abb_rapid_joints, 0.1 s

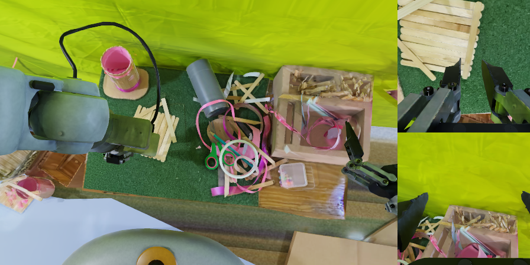R joints -96 63 72 134 41 -33 -23, 419 -348 285, 94 22 -26, 22 -97 -2, 92. L joints -58 -70 114 -111 -78 35 14, 370 71 67, 3 -7 -100, -100 9 -4, 21. Camera 272 -83 757, 20 2 -98, 10 -100 0
T_ROB_R: MoveAbsJ [-96.1,62.9,72.4,134.0,40.7,-33.3,-23.2], vmax, fine, tool0;
T_ROB_R: g_MoveTo 92.2;
T_ROB_L: MoveAbsJ [-57.9,-70.3,113.6,-111.3,-78.3,35.2,13.7], vmax, fine, tool0;
T_ROB_L: g_MoveTo 21.3;

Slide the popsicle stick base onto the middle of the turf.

T_ROB_L: MoveAbsJ [-59.3,-76.2,115.6,-108.9,-78.0,33.1,17.6], vmax, fine, tool0;
T_ROB_L: g_MoveTo 20.5;
